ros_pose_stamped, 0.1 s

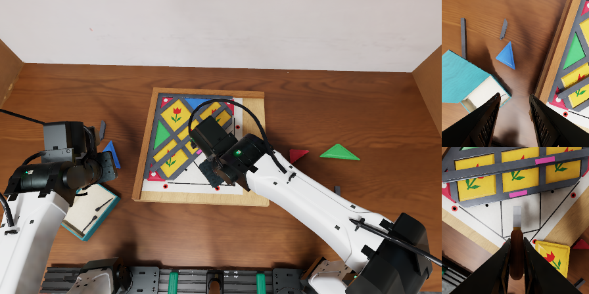R 280 0 149, 32 16 -93, 59 -80 7, 18. L 267 298 162, 42 14 -89, 29 -96 -2, 44. Camera 48 -1 751, 43 -1 -90, 1 -100 2
right_pose: {position: {x: 0.2800, y: 0.0002, z: 0.1492}, orientation: {x: -0.932, y: -0.313, z: -0.182, w: 0.024}}
right_gripper: {position: 0.0182}
left_pose: {position: {x: 0.2669, y: 0.2980, z: 0.1623}, orientation: {x: -0.963, y: -0.141, z: -0.226, w: 0.041}}
left_gripper: {position: 0.0436}

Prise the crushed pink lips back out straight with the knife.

right_pose: {position: {x: 0.2721, y: 0.0169, z: 0.1399}, orientation: {x: -0.957, y: -0.121, z: -0.263, w: -0.010}}
right_gripper: {position: 0.0000}
left_pose: {position: {x: 0.2669, y: 0.3520, z: 0.1743}, orientation: {x: -0.959, y: -0.182, z: -0.214, w: 0.041}}
left_gripper: {position: 0.0440}
